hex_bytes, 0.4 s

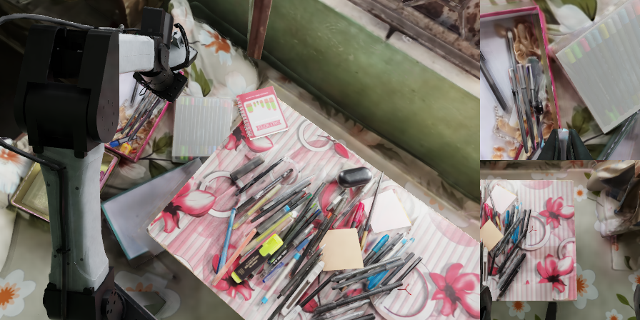R 346 356 -131, 28 89 36, 78 0 -62, 98. L -175 766 454, -4 96 28, 83 19 -52, 8. Camera 774, 0 94 34, 100 0 0

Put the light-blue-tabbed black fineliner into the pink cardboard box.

8008008008008008000007915DA9C4883838743F43
